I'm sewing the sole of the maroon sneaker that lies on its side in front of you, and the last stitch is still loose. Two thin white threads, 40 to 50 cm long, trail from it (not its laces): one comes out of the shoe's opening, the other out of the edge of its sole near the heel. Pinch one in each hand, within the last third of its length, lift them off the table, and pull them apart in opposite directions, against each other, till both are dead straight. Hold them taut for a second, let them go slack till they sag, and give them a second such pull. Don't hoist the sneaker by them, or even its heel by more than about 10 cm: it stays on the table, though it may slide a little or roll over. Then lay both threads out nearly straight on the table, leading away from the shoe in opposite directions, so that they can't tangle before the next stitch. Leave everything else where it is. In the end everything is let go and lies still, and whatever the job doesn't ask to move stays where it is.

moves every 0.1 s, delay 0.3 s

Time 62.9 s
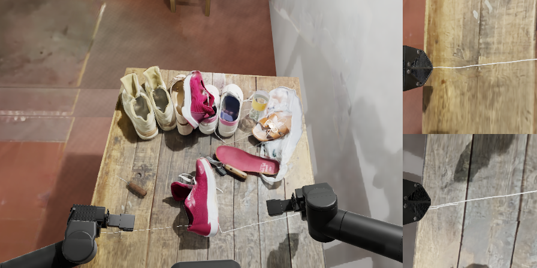C562 R595777320522598502491500600000e622670261 L411779305479598500498500400000e371702248

R512500501 L502499501
R509500501 L502499501
R509500501 L502499501
R509500501 L502499501
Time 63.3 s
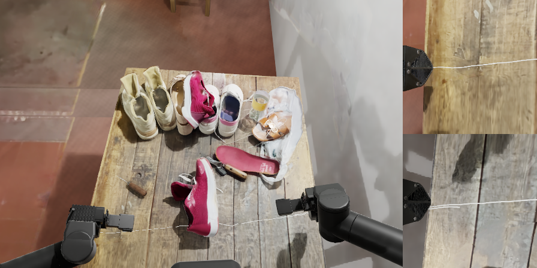C562 R600777321522598502492500600000e624670256 L411779305479598500498500400000e370702248

R509500501
R507499501
R507499501
R507500501
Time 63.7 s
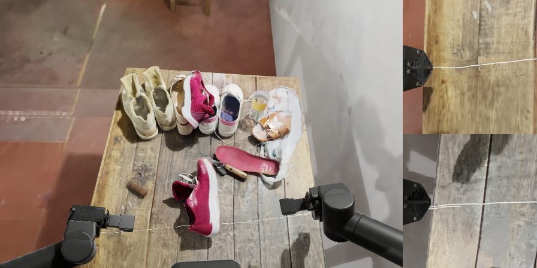C562 R603777321521598502492500600001e625671255 L412778305480598501498500400000e371702248

R506500501
R504499501
R504499501
R504500501
